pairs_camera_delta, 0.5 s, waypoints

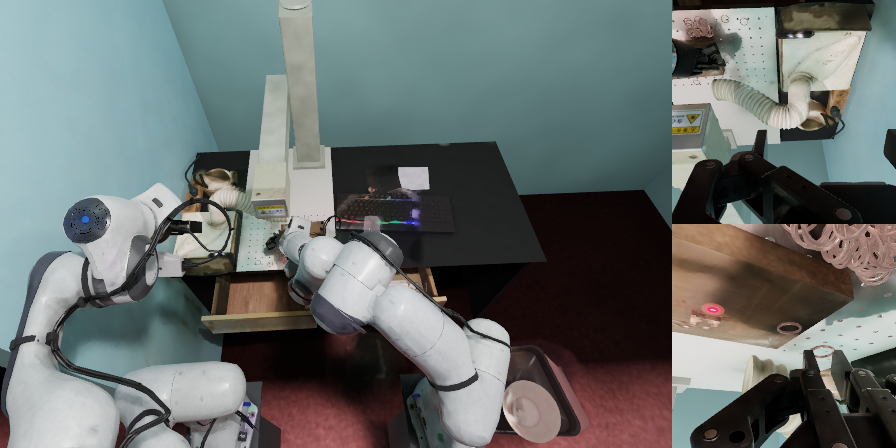R -210 38 1298, -40 -14 90, -84 45 -30, 17. L -387 12 869, -5 5 100, -100 1 -5, 88. Camera 1150, 0 -56 -83

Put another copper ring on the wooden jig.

R: position x=+26 y=-7 z=-5 rotation rx=-2.2 ry=+0.8 rz=-1.8 grip=-17 | L: position x=+0 y=+0 z=+0
